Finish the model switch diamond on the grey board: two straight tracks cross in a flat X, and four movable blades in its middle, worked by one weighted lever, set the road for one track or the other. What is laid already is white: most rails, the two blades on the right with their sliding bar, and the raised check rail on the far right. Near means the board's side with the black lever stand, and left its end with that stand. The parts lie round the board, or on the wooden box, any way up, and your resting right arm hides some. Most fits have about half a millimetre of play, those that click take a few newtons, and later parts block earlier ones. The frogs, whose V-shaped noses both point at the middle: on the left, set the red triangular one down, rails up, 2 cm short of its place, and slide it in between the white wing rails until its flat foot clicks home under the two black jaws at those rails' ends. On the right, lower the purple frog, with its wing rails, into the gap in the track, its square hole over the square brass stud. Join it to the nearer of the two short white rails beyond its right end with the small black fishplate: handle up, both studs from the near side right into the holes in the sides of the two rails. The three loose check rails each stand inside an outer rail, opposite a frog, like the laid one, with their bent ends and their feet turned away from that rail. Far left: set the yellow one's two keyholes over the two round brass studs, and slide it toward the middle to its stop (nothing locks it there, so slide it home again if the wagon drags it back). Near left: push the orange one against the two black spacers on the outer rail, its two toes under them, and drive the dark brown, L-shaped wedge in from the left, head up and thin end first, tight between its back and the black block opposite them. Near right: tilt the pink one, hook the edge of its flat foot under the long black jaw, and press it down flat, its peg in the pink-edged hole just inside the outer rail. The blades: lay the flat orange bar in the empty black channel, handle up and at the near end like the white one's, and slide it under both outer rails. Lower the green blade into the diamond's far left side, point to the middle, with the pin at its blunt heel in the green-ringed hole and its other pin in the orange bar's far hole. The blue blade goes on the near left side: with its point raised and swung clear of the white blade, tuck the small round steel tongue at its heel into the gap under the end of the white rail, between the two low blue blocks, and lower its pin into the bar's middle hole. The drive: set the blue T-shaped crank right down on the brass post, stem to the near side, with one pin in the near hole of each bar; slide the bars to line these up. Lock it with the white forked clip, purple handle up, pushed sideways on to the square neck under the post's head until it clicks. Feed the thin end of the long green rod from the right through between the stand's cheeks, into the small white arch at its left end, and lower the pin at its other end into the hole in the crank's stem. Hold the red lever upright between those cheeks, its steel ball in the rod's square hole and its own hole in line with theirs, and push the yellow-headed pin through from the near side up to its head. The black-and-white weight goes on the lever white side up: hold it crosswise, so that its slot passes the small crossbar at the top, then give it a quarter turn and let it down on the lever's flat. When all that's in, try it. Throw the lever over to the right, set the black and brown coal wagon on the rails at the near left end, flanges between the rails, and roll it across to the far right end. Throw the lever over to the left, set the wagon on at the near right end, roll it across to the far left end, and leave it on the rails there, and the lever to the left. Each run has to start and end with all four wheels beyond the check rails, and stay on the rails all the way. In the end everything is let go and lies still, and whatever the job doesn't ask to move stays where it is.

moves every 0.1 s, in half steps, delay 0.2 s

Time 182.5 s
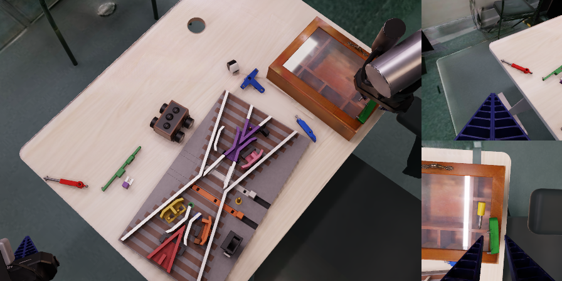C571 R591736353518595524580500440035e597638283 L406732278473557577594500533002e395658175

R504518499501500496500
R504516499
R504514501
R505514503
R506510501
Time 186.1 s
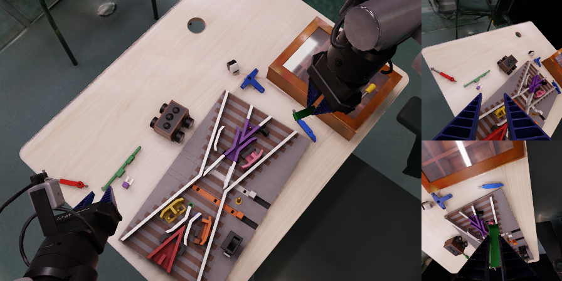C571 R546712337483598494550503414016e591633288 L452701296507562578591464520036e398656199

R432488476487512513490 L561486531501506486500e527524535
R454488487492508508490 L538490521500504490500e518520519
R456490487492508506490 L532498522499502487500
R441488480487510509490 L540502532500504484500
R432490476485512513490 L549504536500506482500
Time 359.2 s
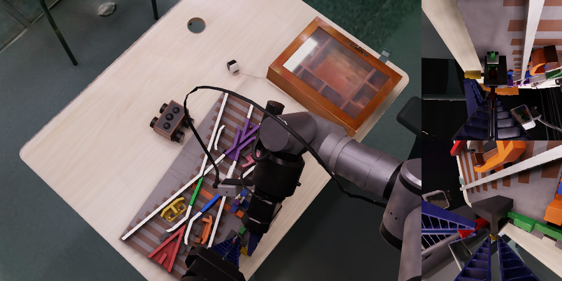C571 R518749270469566432540574553012e576670280 L512742277542565563416501555006e436695182

R485500511
R490500506
R493500504
R493500504
R493500504
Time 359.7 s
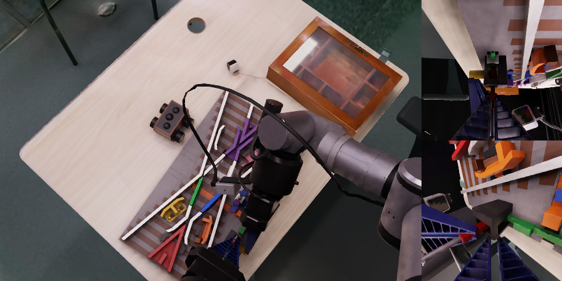C571 R517749271468566432540574554012e575670281 L512741277542565563416501555006e436695182

R493500503
R495500503
R495500505
R495500505
R493500503502500500515
R495500503502500500515
R498500501502500500510
hold
R502502499
R504502499
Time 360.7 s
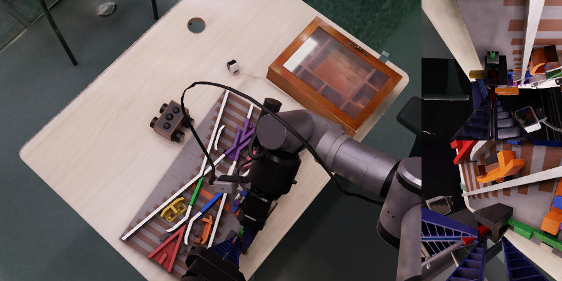C571 R516748272467567433540574555026e575670281 L512741277542565563416501555006e436695182

hold
R508490508
R512480519
R510474525
R508474529
R504484517
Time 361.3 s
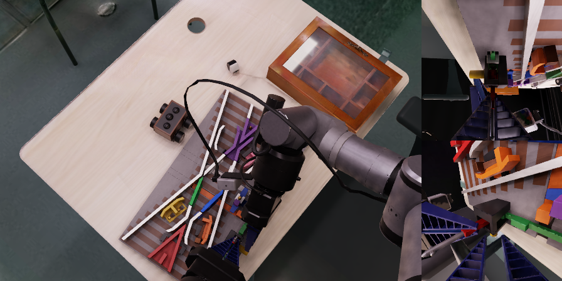C571 R518746274468567433541573554026e576668281 L512741277542565563416501555006e436695182

R500492508
R498496500
hold
hold
hold
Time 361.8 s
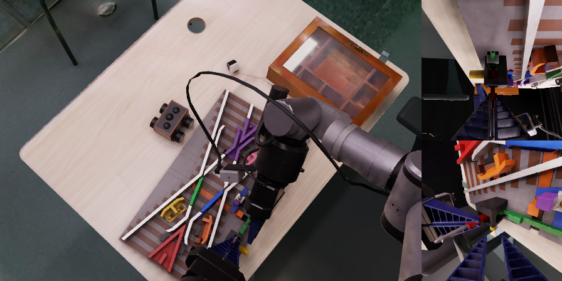C571 R519744276468567434540573555026e576667283 L512741277542565563416501555006e436695182

hold
L501500502
L503502505
L504502507
L504502507
L504502507
L504502507
L504504507
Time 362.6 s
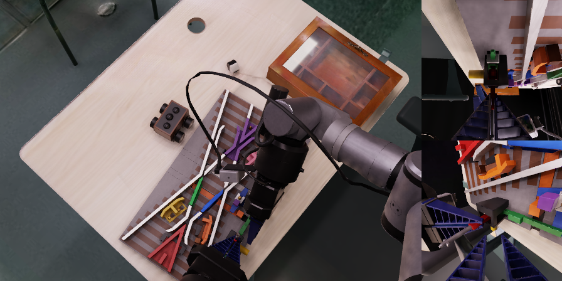C571 R519744276468567433540573555026e576667283 L513742278542565563416501555006e437695183

L504504507
L501504504500500500515e493496513
L500502502500500500515e491496510
L498500500500502502510
hold
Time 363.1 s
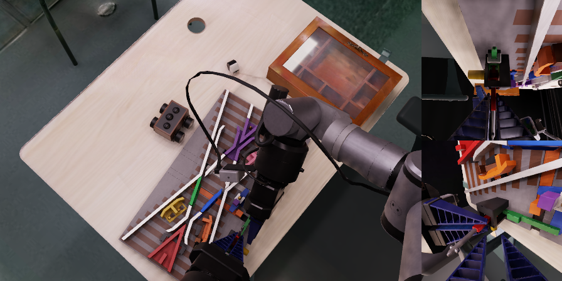C571 R519744276468567433540573555026e576667283 L514742279542565563416502555019e437695185

hold
hold
hold
L496492493
L491484486
L487478478
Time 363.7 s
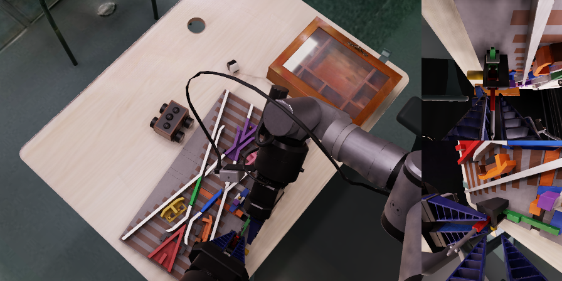C571 R519744276468567433540573555026e576667283 L513742279542566563417501555020e436694185

L484474474
L490482483
L497492495
hold
hold
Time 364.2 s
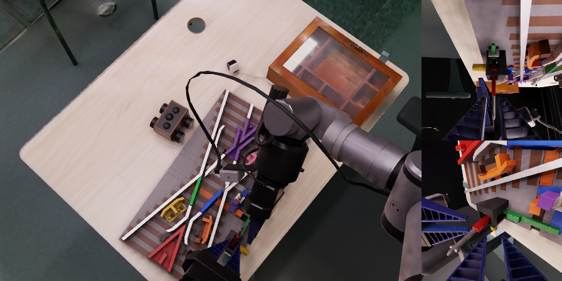C571 R519744276468567433540573555026e577666283 L511737275543565562417501556020e432693182

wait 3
R499472506 L481488502503500507500
R499444512 L463474501505500514500
R499430522509504498500 L450470504510502519500
R501432523514506495500 L445474505511504523500
R499432520515506497500 L443478505509504525500
R499438522515508495500e537440511 L441478505509504523500
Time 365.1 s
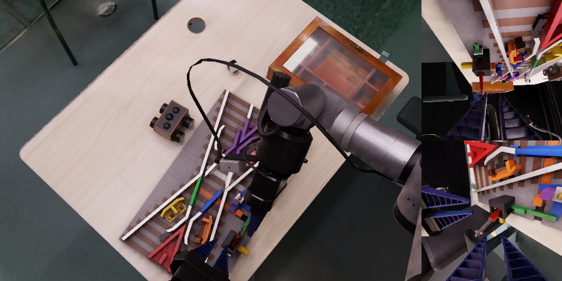C571 R518731280467571438544570556026e582659285 L501734274534568565418488556020e427691181

R501438529518508494500e532436512 L435480505509504523500
R503438531520508492500 L429484504509504525500
R500460518513504497500 L455486506505502515500
R498462524515506497506 L456490504505502514500
R498454534517510496506 L441490505506504518500
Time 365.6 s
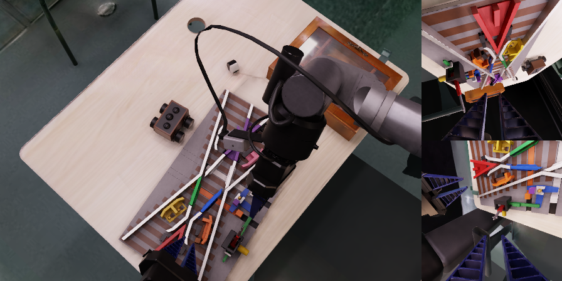C571 R518716287466581451551559562026e589646286 L485730275523570568423470557020e418686181

R497442549522510495500 L427490505507502522500
R499464531513506497500 L455490506505502514500
R500470533515506497506 L454494503503502513500
R502466542517512496505 L439492504504504517500
R498456553523512497500 L427490505506504520500
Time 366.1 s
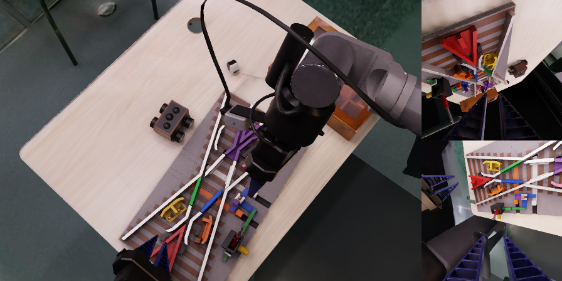C571 R518706295467587465559548565033e592638287 L471728275514570570430457557020e411680179

R498474534515506497500 L456492504505502512500
R498478534515508497506 L456496504505502514500
R501478548517512496506 L442498503504502517500
R499470557521512497500 L425496503504502519500
R498480536515508499500 L454496503503502513500
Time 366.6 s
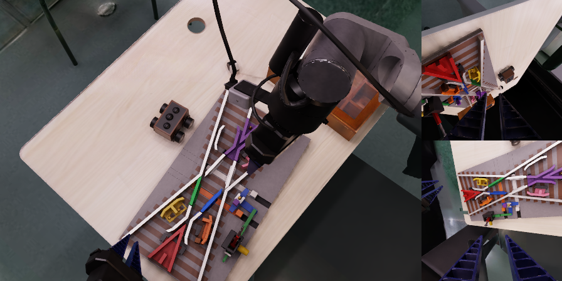C571 R518698306467593483566536565040e593632287 L456727276505569572438446556020e405673176

R499486539515508499505 L452498505503502515500
R500490551517512498505 L439500504504504519500
R498486559521514499500 L423500504505502522500
R501492537513508499500 L452500503503502513500
R501498537513508499505 L452504501501502515500
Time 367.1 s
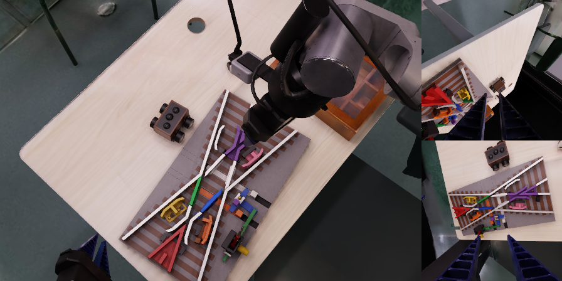C571 R517693319467594501574525563045e593629287 L440727277496567574448435556020e400666173

R500502551518512500505e500488500 L439504504504502519500
R498500559520512501500e500488500 L425504505505502524500
R503502538513508499500 L452504501501502515500e490480498
R500508541515508499500 L452506501500502516500e492484500
R501516558520512501500 L442508503502504525500
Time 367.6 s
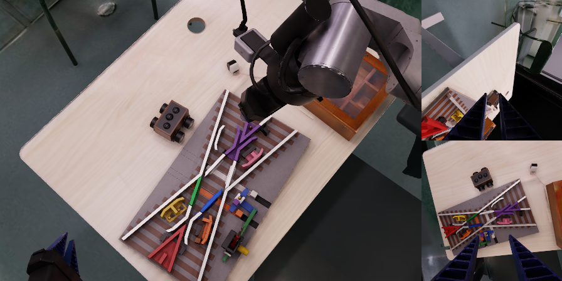C571 R517692330467593517579517559049e593628288 L426728277487564576459427555020e397662171

R499518555520512501500 L434512501502502527500
R502530552520514501507 L438516500501502523500
R499536557522514503507 L438520500501502521500
R501538548518510502500 L443522499500502518500
R501542546518510502500 L472514497500502510500
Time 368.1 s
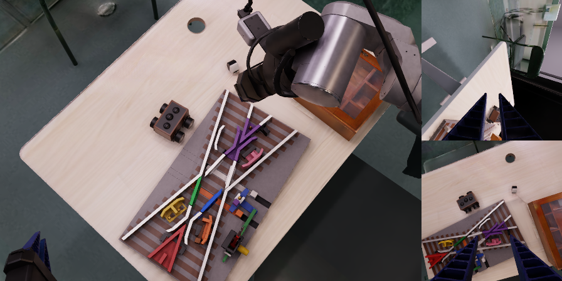C571 R517696346469586540585507552055e592630288 L410730278476558577476419554020e396660170

R502550552519514505500 L494504499
R503554546518512504500
R504558542518510502500
R503562540518512504500
R501568537518512504500
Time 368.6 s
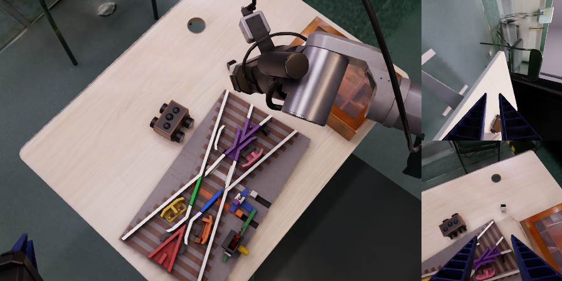C571 R516706360471576558590502543056e591639288 L406732278474557577480418554020e396660169

R503548521510506502500
R505550515510506502500
R505558530518508504500
R502578525515508506500e479560487
R506554516508506502500e485534492
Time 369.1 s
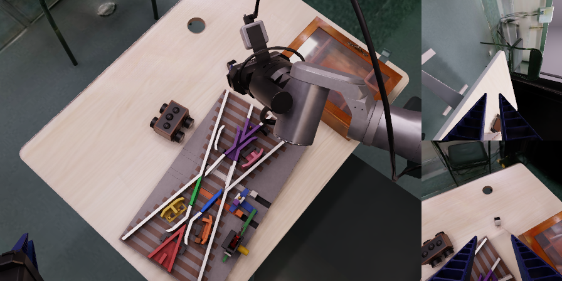C571 R515718369472564571593500536056e587650286 L406732277474557578480418554020e396660169

R505554512508506502500
R504562519514506503500
R505578514512506503500
R509552513508506502500
R506544508
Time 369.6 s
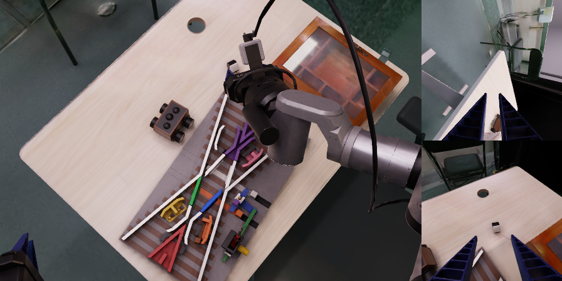C571 R515734374474554580595500531056e581664282 L406732277474557578481418554020e396660169

R506540510
R503540505
R503532505
R501526502
R501520502
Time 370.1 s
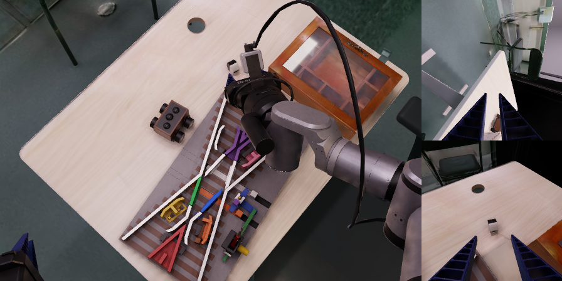C571 R516742376475554581595500530056e576670280 L406732277474557578481418554020e396660169

R501518502
R500516502
R500516502
R500516502
R500510502
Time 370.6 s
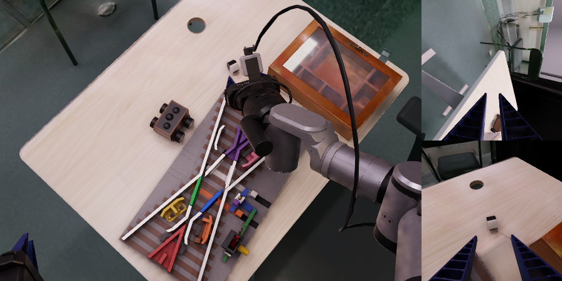C571 R516746377475554580595500530056e574672280 L406732277474557578481418554020e396660169

R500504500
hold
hold
hold
R497506505502500500482
R493510513502502499482
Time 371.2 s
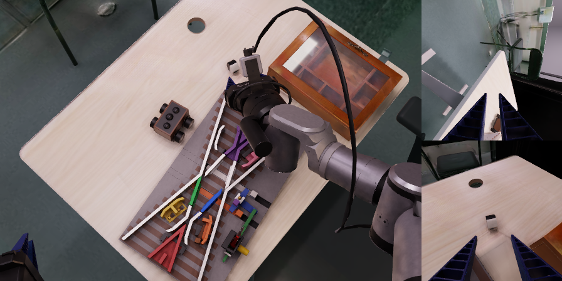C571 R517747377475554580595500530056e571673279 L406732277474557578481418554020e396660169

R494512515502504499489
R494508517
R500508510
R499506512503502497500
R495508513
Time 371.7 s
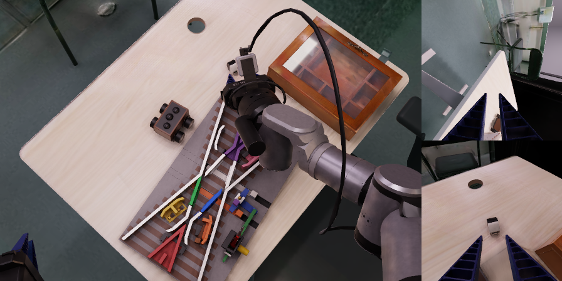C571 R515750380477553582596499528039e566674279 L406732277474557578481418554020e396660169

R493510513500502498500
R499506514
R497506512502502499500
R497506512
R498508510
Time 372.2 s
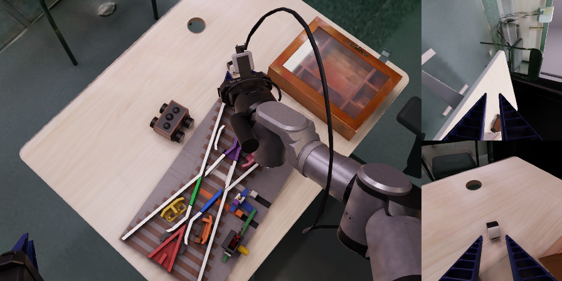C571 R514751383479551583596497527039e560675280 L406732277474557578481418554020e396660169

R500504510
R501504506
R499502504
R501502502500500500461
R500500500500500500461
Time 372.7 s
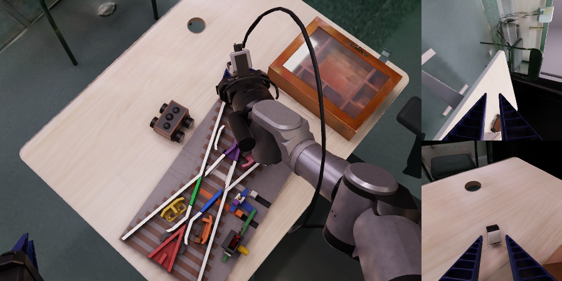C571 R513753385479551583596496526039e556675280 L406732277474557578481418554020e396660169

R500500500500500500475
R500500500500500500479
R502502499500500500479
R500500500500500500479
hold
hold
